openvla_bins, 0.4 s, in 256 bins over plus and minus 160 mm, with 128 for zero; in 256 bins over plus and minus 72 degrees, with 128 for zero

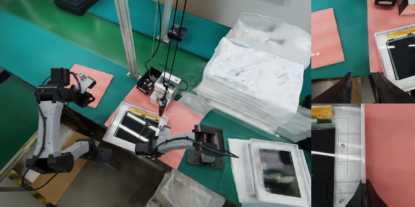R 33 199 951, 15 -13 98, 94 33 -10, 3. L -320 -30 811, 26 2 97, 83 50 -23, 34. Camera 974, 2 -46 -89

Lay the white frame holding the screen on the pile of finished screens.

161 145 100 128 117 103 0 128 128 128 128 128 128 90
